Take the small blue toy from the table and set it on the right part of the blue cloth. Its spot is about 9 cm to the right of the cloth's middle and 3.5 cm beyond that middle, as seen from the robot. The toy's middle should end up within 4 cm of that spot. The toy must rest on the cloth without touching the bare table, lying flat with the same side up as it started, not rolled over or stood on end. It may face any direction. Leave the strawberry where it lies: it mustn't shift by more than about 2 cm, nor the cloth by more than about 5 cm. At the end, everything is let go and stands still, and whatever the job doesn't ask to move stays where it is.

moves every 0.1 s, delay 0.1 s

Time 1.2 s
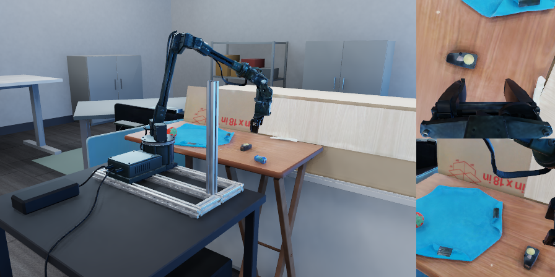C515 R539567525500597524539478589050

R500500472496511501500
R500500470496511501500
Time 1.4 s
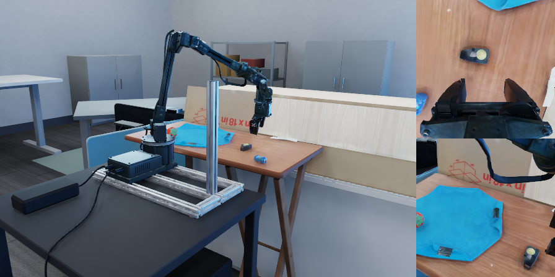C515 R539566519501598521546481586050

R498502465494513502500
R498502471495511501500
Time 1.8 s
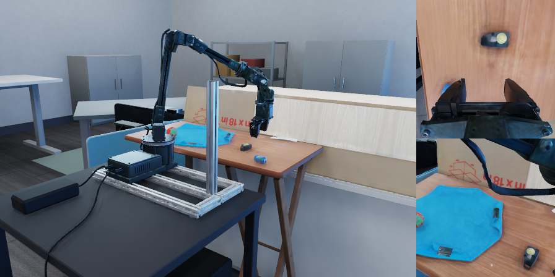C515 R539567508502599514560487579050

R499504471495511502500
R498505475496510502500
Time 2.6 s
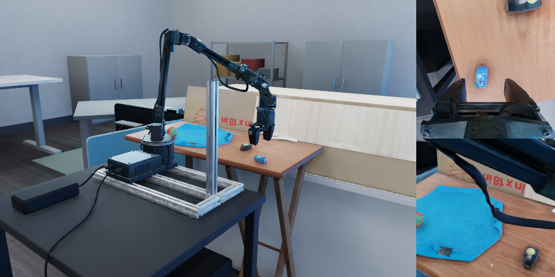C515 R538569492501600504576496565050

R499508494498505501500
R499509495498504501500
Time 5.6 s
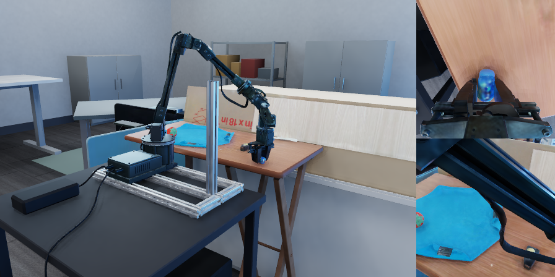C515 R536582489499600500582501557021

R497458512
R500469510
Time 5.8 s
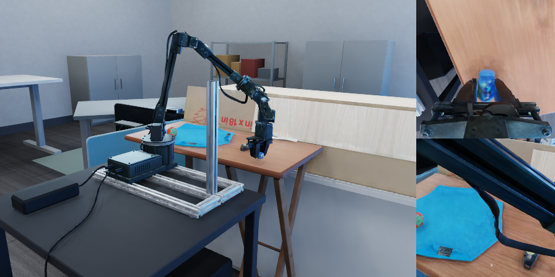C515 R535575491498600500582502557021

R503485505500499497490
R501495501
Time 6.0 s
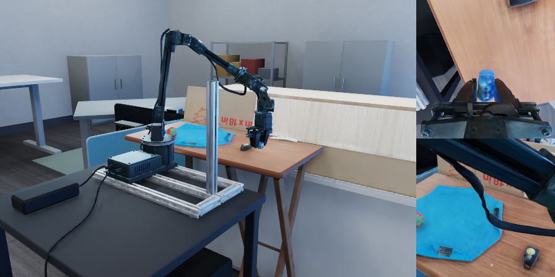C515 R536572492500600500582500558021

R500497500
R500497501
R500497501
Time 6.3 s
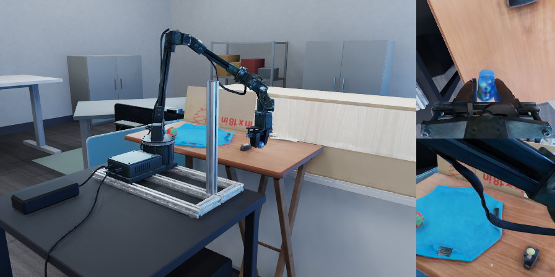C515 R536572492500600500582500558021

hold
hold
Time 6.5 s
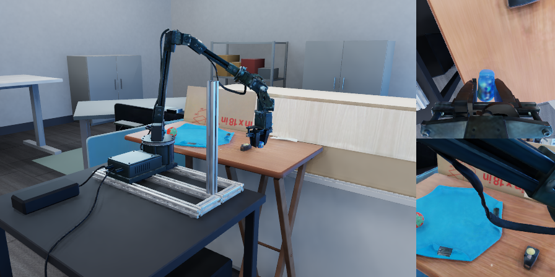C515 R536571492500600500582500558021

hold
hold
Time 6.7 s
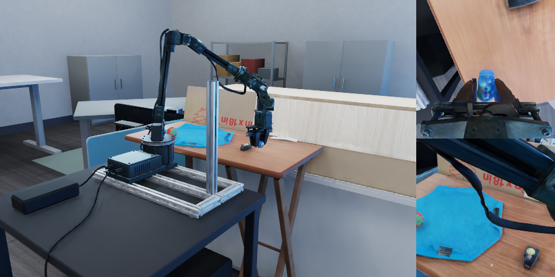C515 R536571492500600500582500558021

hold
R495498512500499500490
R490496523500497500490
R486495532500494500490
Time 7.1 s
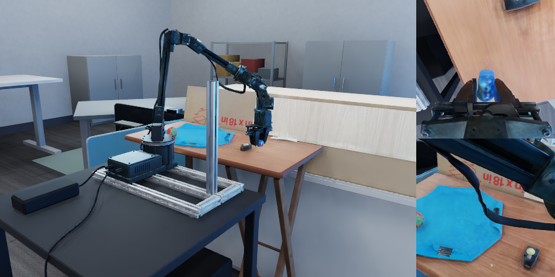C515 R535570496501600500582499557021

R483496536500494500490
R483497536500494500490
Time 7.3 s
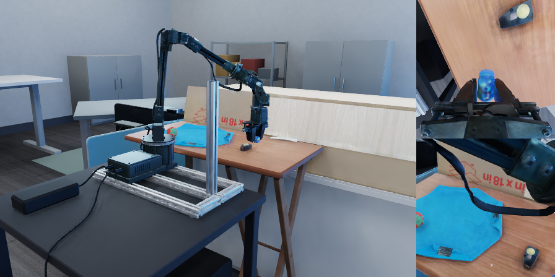C515 R533569502501600501581499559021

R482497537500494500490
R482497537500494500490
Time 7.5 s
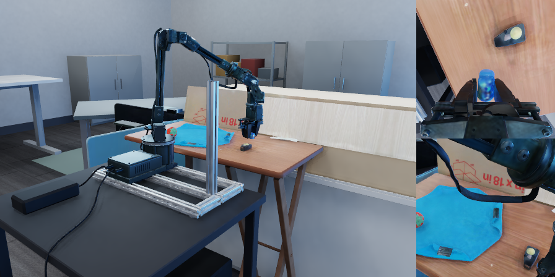C515 R530568509502600501580498560021

R481498538500493501490
R487500526500495501490
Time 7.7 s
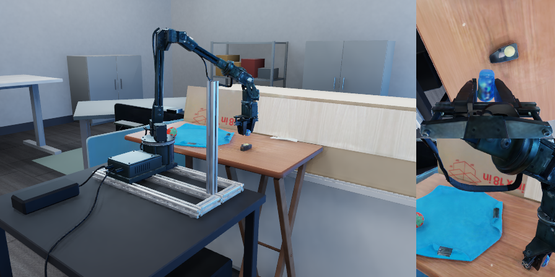C515 R527567516501600501578498562021

R487501526500495500490
R485500531500496500490
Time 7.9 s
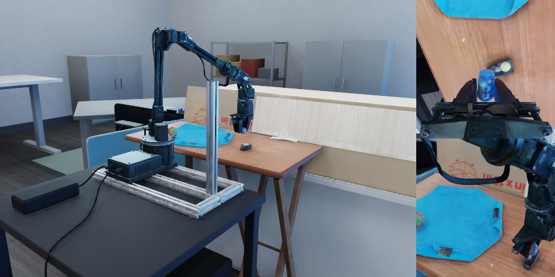C515 R525567520501600501577499564021

R482500536500494500490
R487500525499495500490
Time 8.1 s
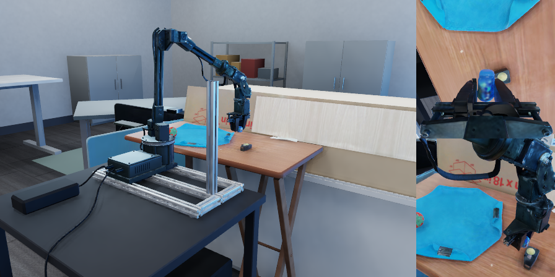C515 R522567526501600501576498565021

R487502526499495501490
R486503531500496501490
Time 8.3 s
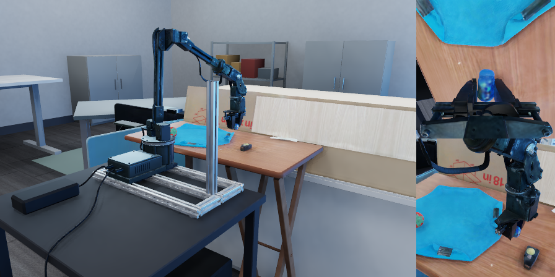C515 R520566531502600501575498566021

R483505536500494501490
R486506525499495501490
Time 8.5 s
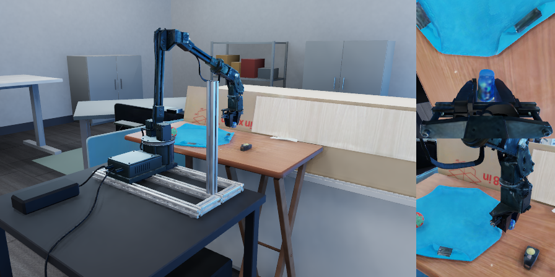C515 R518566537502600502573497568021

R486508525499495501490
R485509529499496501490
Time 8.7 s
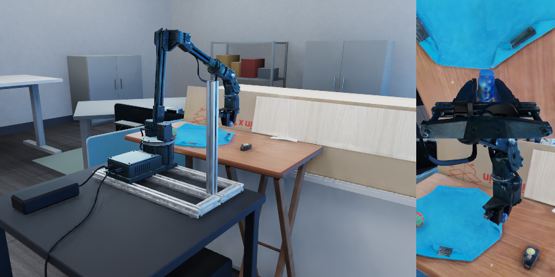C515 R516567541502600502572498569021

R483511535499495501490
R487509523499496501490
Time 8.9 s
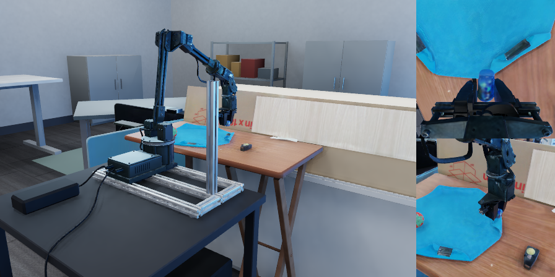C515 R513568548501600502571498571021

R487516521499495501490
R487522525499495500490
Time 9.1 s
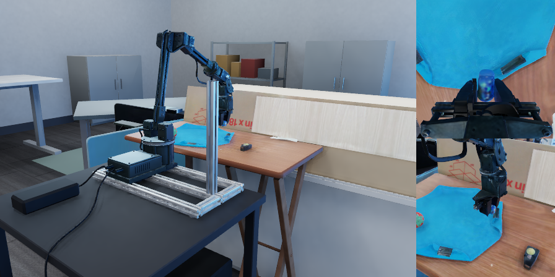C515 R511570551500600501569499572021

R489519520499496501490
R492520512499495501490
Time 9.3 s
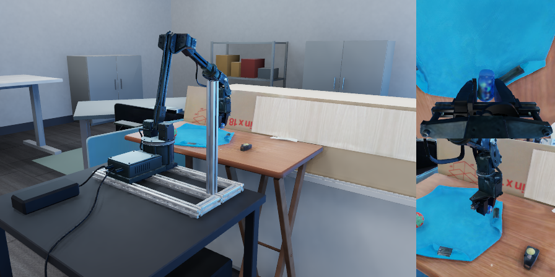C515 R508573556500600500567500574021

R496523508500496500490
R498520505
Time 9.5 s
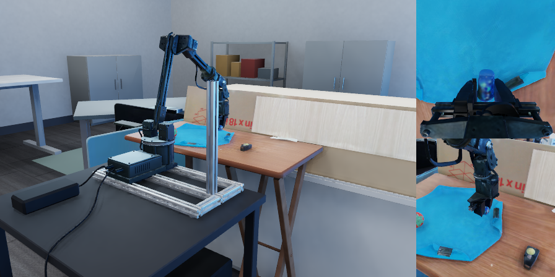C515 R508576558501600501566499575021

R498516501
R500510500
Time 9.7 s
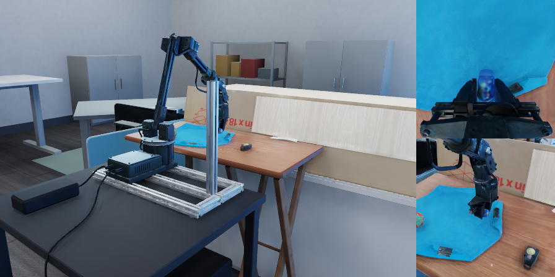C515 R508579558501600501565499576021

R500507499
R499506498500499500515
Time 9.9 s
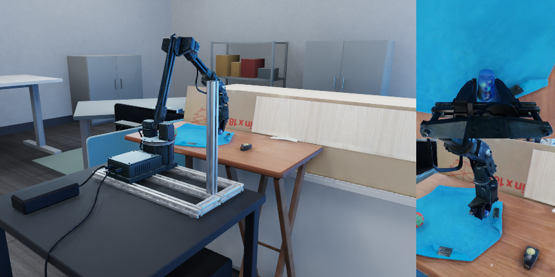C515 R508579558501600501565499576021

R499506498500500500515
R499504499500500501513
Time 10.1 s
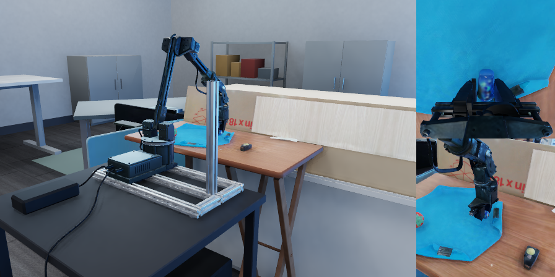C515 R508580558501600501565499576034

R500503500
R501504499
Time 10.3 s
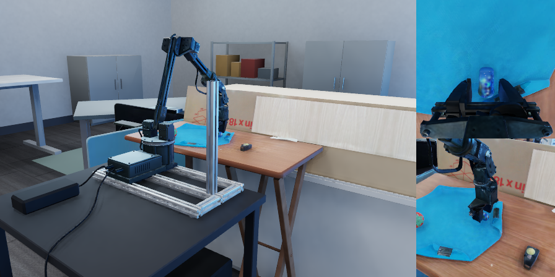C515 R508580558501600501565499576036

R501504499
R500503500
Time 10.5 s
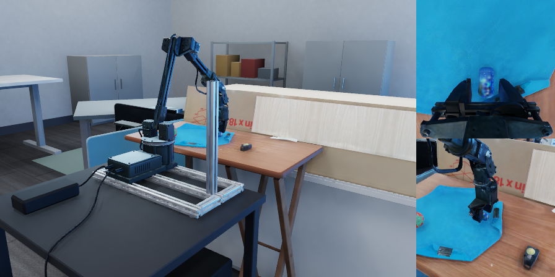C515 R508580558501600501565499576036

R500493499
R500483499
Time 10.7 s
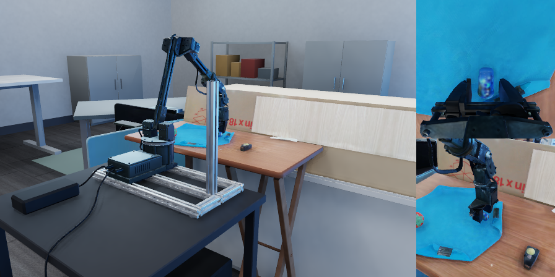C515 R508580558501600501565499576036

R501468501500500499514
R501456501501500499514
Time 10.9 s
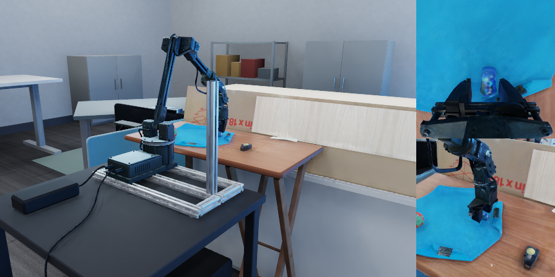C515 R507576557499600498565502576042

R501455503502500499508
R502460502
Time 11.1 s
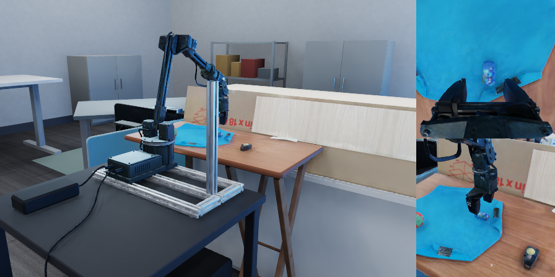C515 R508568558499600499565501576049

R501476501
R501489500
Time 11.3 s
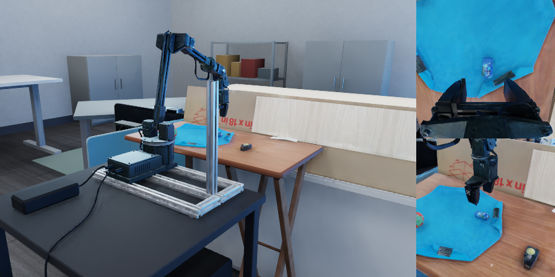C515 R508563558500600500565500576049

R500496499
R500496500
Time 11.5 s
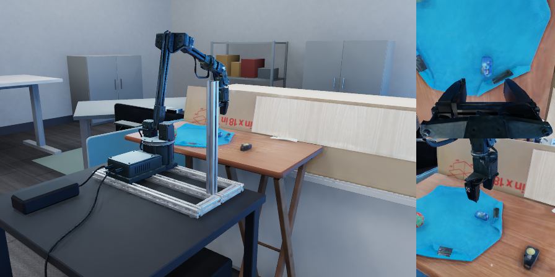C515 R508562558500600500565500576049

R500496500
R500497500
R501497500
